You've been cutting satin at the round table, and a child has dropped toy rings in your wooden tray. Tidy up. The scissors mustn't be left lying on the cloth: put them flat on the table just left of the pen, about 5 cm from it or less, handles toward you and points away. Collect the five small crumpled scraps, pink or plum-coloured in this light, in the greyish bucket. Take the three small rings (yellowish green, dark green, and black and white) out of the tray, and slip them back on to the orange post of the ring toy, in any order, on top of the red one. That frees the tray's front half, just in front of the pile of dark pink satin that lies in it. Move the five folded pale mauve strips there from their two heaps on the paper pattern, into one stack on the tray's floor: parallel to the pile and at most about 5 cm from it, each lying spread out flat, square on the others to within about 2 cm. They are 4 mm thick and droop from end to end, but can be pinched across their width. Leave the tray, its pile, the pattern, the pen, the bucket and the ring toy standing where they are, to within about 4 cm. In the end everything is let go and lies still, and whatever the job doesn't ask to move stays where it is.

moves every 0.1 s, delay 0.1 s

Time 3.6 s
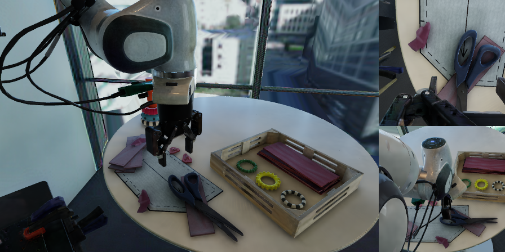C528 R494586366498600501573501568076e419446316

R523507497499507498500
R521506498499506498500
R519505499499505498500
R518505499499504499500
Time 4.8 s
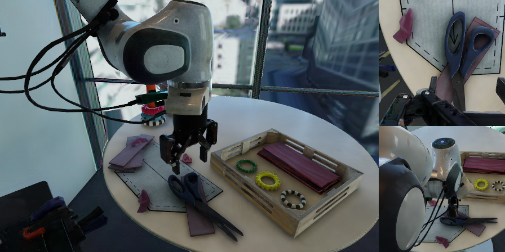C528 R502590364499600500579501561076e425448318

R508499501
R507500501
R505500501
R502501500
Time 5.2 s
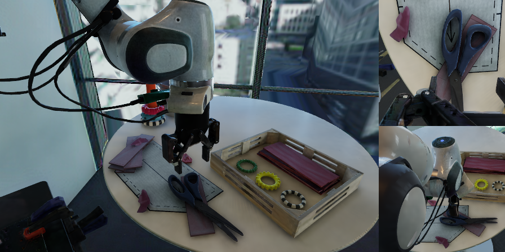C528 R503589365500600500580500561076e426449318

hold
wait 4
R498506499
R498513498
R497528498
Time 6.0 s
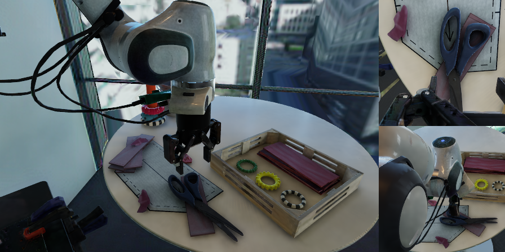C528 R504590365500600500580500560076e428450319

R496539497
R496535497
R495534498500501501500
R496529499
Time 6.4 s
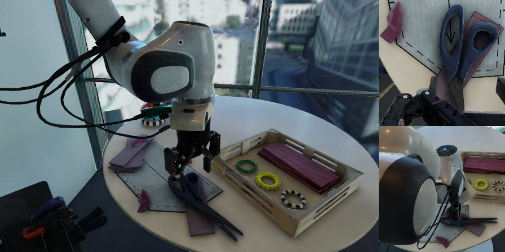C528 R504600364500600500580500560076e433453321

R498525500
R498522500
R499519500
R500513501
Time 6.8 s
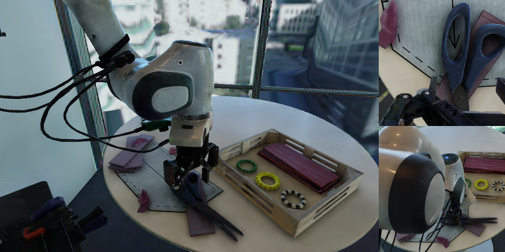C528 R503607364500600500580500560076e437456323

R501510501
R501508501
R501509501
R501510501
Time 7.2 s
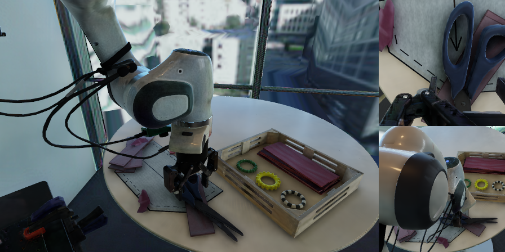C528 R503610364500600500580500560076e439457324

R501511501
R501509501
R501506501
R501503501
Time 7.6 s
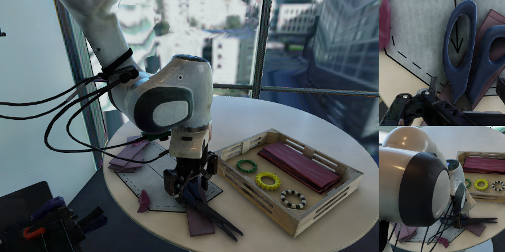C528 R503613364500600500580501560076e441458325

hold
hold
R501500501500500500460
R500500500500500500460
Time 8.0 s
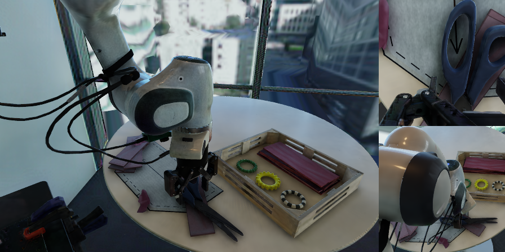C528 R503613364500600500580500560073e441459325

R500500500500500500460
R500500500500500500460
R500500500500500500460
R500500500500500500460
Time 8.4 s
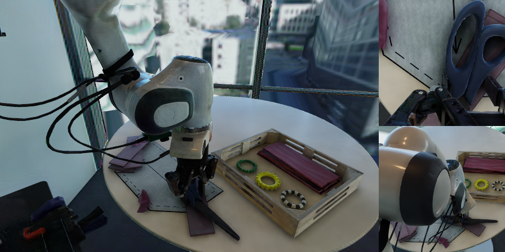C528 R503613364500600500580500560051e441459325

R500500500500500500460
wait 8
R500491500
R500482500
R501463504500495500490
R502446509500490500490
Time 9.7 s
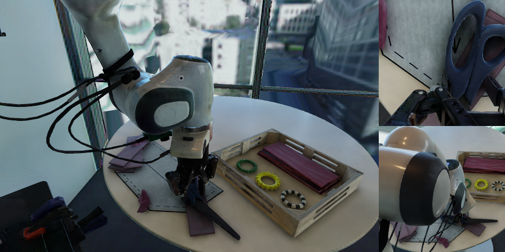C528 R504612364501600500580499560051e440458325

R503438518500482501490
R504436525500476502490
R505444532500473502490
R507452536500472503490
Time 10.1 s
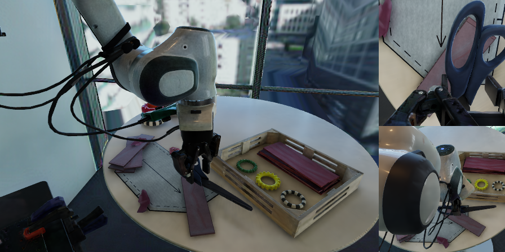C528 R507596371502600500568498573051e434454323

R508462539500472503490
R510469540500472503490
R507478531500478503490
R509482532499478504490
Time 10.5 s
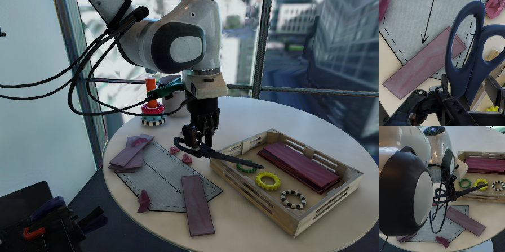C528 R511586383503600501548498588051e432453324

R511484535499477504490
R510487530499480503490
R512487534499478503490
R513487536499476503490
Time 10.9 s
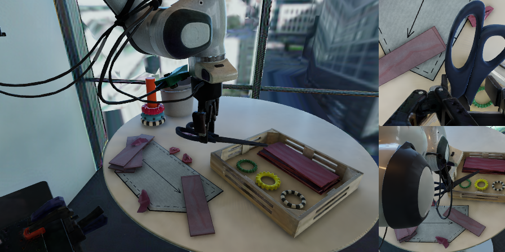C528 R514583392502600501532498595051e435455326

R511488530499480503490
R513489535499479503490
R514490538499477502490
R512492532499480502490
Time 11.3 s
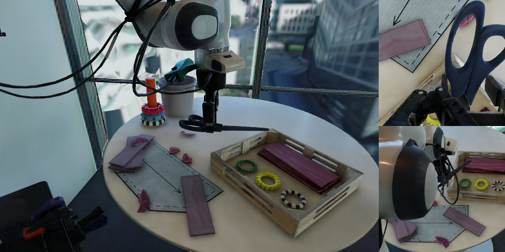C528 R517580402502600501513499599051e438459330

R513496536499478503490
R515499538499476503490
R513500532499480503490
R514507534499479503490
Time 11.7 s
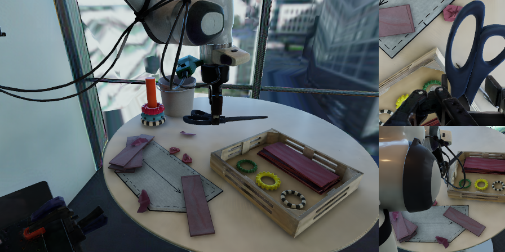C528 R520580412502600501494499600051e443464334

R515513536499477503490
R512511530499480503490
R512519528499478503490
R512525526499476502490
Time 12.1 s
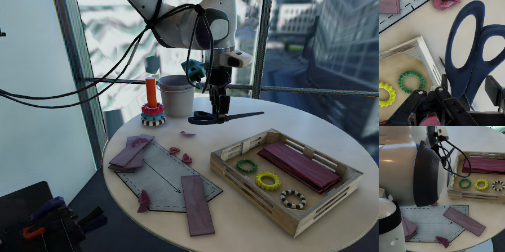C528 R523586421502600500476500597051e448472339

R510521521500480502490
R508526518500479502490
R508529517500477502490
R508533515501476502490
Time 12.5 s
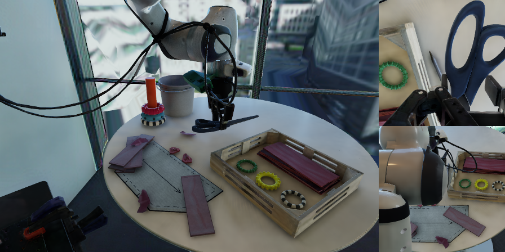C528 R525595425501600499458502591051e452480343

R507533514501478502490
R507524512502483501490
R507519511502487501490
R506514510503489501490
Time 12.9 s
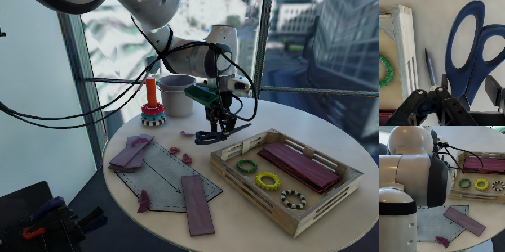C528 R525607427500600497444502583051e456487346

R505511509503491500490
R505509508503492500490
R505504507502493500490
R504501506502494501490
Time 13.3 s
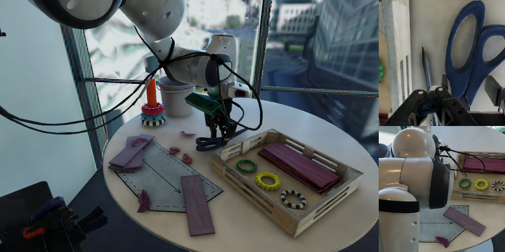C528 R526612428500600498440502580051e457491347

R505500506502495500490
R504501506502496500490
R504502506502496500490
R504503506502496500490
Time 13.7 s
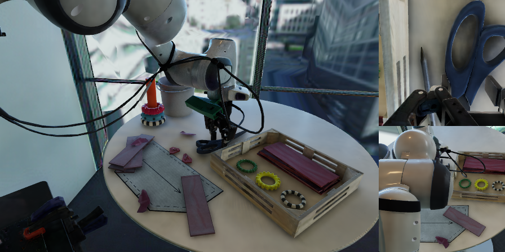C528 R526614428500600498439502579051e458493347

R505501505502497500490
R505499505502497500490
R505499504502497500490
R504499504502497500490
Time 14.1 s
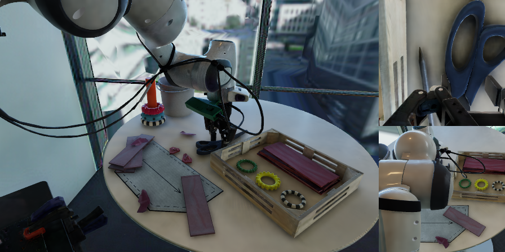C528 R526615428500600498439502579051e458493348

R504499504502497500490
R504499503502497501490
R503499503
R501499502
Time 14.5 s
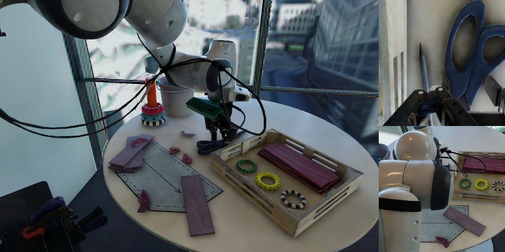C528 R527615429501600499437501577051e458494348

hold
hold
R498499500
R498499500
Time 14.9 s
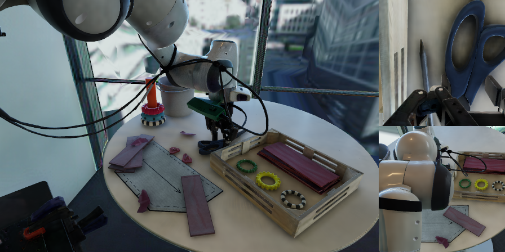C528 R527615429500600499436501577051e458494348

R498499500
R498499500
R498499500
R498499500
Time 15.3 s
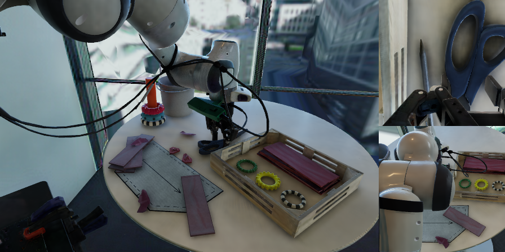C528 R527615429500600500436500577051e459495347

R498499500
R498499500500500500514
R498499499499500500512
R499499499499500500512
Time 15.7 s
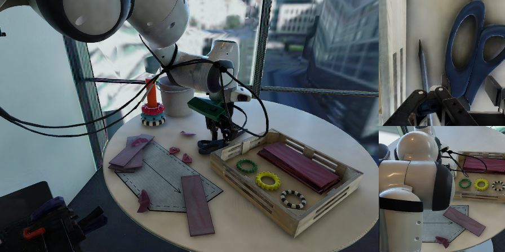C528 R527614430499600500436499577058e459495347

R499499498499500500505
R500499498
R500499498
R500499498
hold
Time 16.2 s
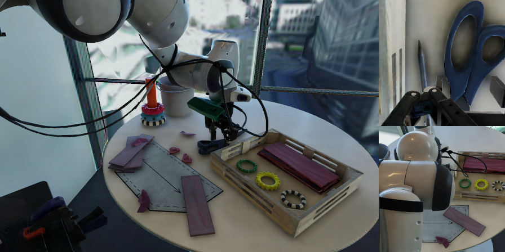C528 R527615429499600500436499577063e459495347

hold
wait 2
R501489499
R500479499
R499466498500493499500
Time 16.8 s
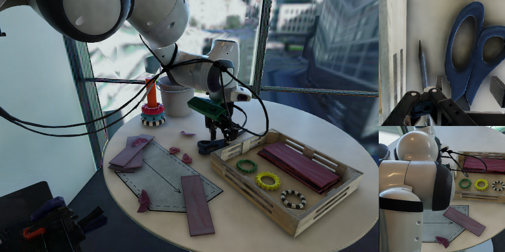C528 R527613429499600500436500577063e458493347

R497456498500486500500
R492455495500479500500
R487458491500475501500
R482465486500473501490
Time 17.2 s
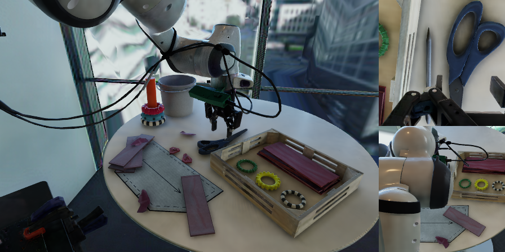C528 R528601431500600500424500565063e456488345

R478470481500472501490
R475474478500471501493
R472476475500471500500
R469478473499471499500
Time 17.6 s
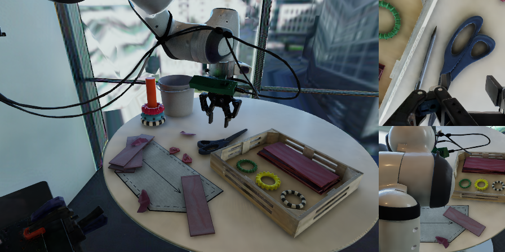C528 R523593428498600501409498542053e454480341

R467481471499470499500
R467484471500470498500
R467487471500470497500
R468490471501470497500
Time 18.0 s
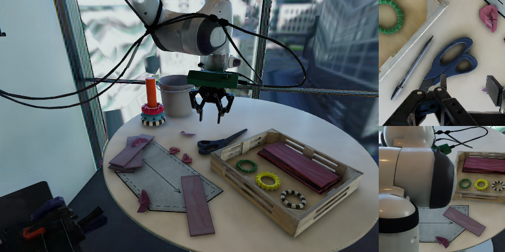C528 R515587422496600499401496514054e451472335

R468492471501470496500
R469495472502471496500
R469496473502472496500
R472500475502474496500
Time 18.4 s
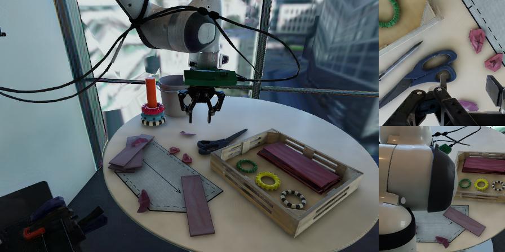C528 R507586416496600499401496486054e447465330

R475503478502476496500
R482503483502483496500
R487506487502486496500
R490507489502487496500
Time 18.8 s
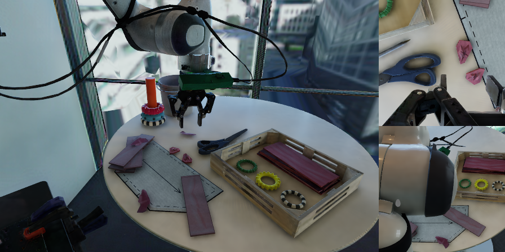C528 R501587411496600498406495467054e445462326

R492507491502488496500
R494508493503490496500
R496508495503492496500
R497508496503493496500
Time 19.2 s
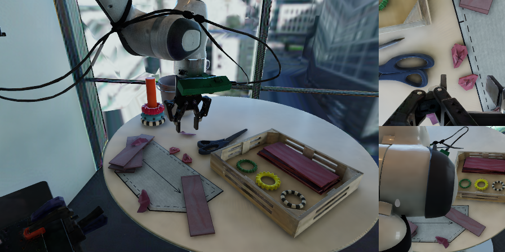C528 R499589409496600498409496459054e444461326

R497509497502494496500
R498508498502495497500
R499506500503496497500
R500505501503497497500
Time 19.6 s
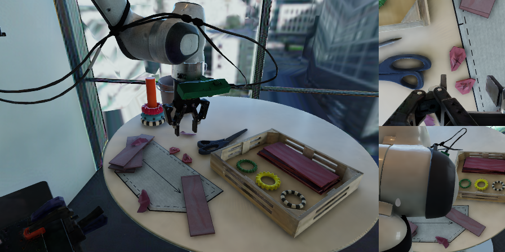C528 R498591408497600497411496455054e444461325

R501504501503498497500
R501504501503498497500
R501504501503498497500
R501504501503498497500
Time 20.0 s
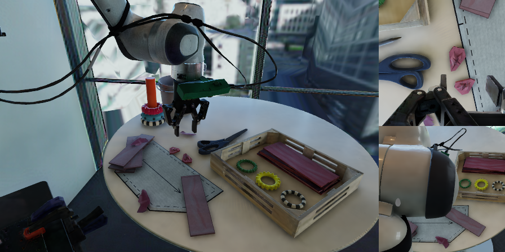C528 R498591408497600498411497455054e445461325

R500503501503498497500
hold
hold
R499498501
